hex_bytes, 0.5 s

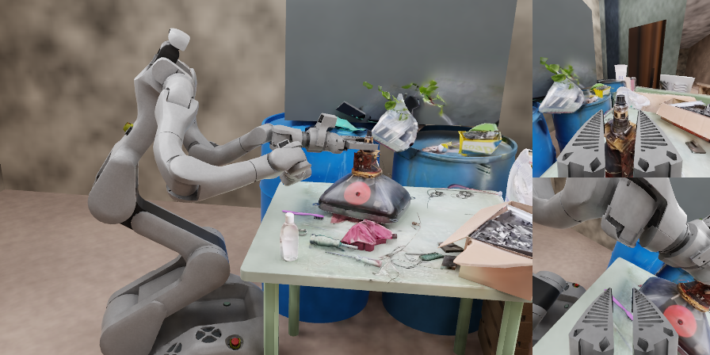R 98 658 1782, 5 52 86, 91 -37 17, 45. L 374 563 1900, 97 13 22, 22 0 -97, 75. Base. Camera 827, 0 34 94, 100 0 0

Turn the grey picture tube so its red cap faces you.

8008008008008008009F27F98067FE7F9802803BE2800800800
